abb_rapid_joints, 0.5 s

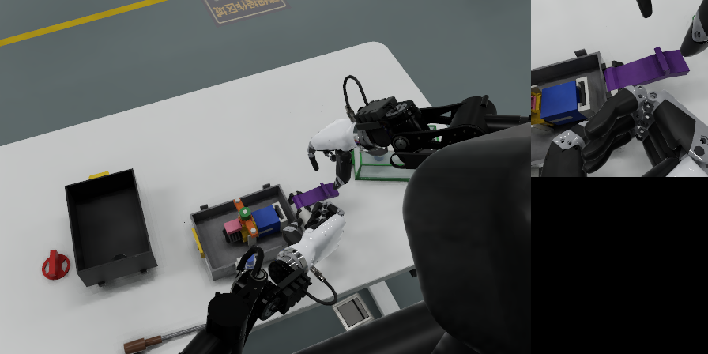R joints 75 -36 -1 84 -72 26 -29, 454 -159 122, -19 48 -86, 97 20 -11, 50, tips -68 107 188, -74 177 204, -73 119 151, -92 124 140, -112 129 130. L joints -34 -8 -27 -60 -131 10 -3, 412 -103 58, 72 -5 -69, -22 -96 -16, 19, tips 49 117 185, 52 173 195, 53 126 143, 74 131 135, 94 134 126. Camera -26 173 968, 51 -22 -83, -39 -92 0
T_ROB_R: MoveAbsJ [74.7,-35.5,-0.5,83.8,-72.4,25.9,-28.8], vmax, fine, tool0;
T_ROB_R: g_MoveTo 50.1;
T_ROB_R: Set_thumb [-68.4,106.7,188.5];
T_ROB_R: Set_index [-74.2,177.5,204.3];
T_ROB_R: Set_middle [-72.7,119.1,151.2];
T_ROB_R: Set_ring [-92.2,123.7,140.1];
T_ROB_R: Set_little [-111.8,128.6,130.0];
T_ROB_L: MoveAbsJ [-33.8,-8.1,-26.7,-60.2,-130.6,10.4,-2.5], vmax, fine, tool0;
T_ROB_L: g_MoveTo 19.3;
T_ROB_L: Set_thumb [48.9,116.7,184.6];
T_ROB_L: Set_index [52.4,173.2,195.1];
T_ROB_L: Set_middle [53.1,126.2,143.4];
T_ROB_L: Set_ring [74.0,130.9,134.9];
T_ROB_L: Set_little [94.4,134.4,126.3];

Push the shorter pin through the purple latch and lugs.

T_ROB_R: g_MoveTo 55.7;
T_ROB_R: Set_index [-74.3,177.2,204.3];
T_ROB_L: MoveAbsJ [-34.3,-8.5,-26.9,-59.2,-130.7,10.9,-2.3], vmax, fine, tool0;
T_ROB_L: g_MoveTo 44.3;
T_ROB_L: Set_thumb [48.9,116.5,184.6];
T_ROB_L: Set_index [52.4,173.1,195.1];
